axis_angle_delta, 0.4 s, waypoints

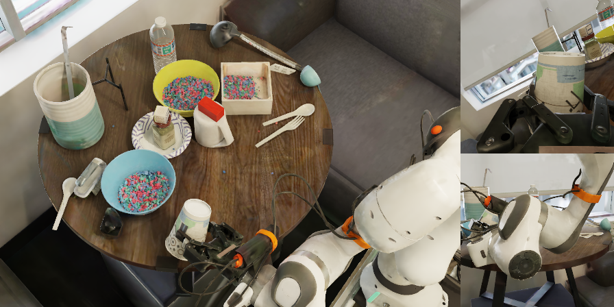R 404 292 104, 100 -5 -1, -5 -88 -48, 72. Camera -8 696 1284, 33 -43 -84, -79 -61 1

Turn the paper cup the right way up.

position: -0.1 0.4 0.2; rotation: 1.00 -0.08 -0.05 57.1; gripper: 7.2
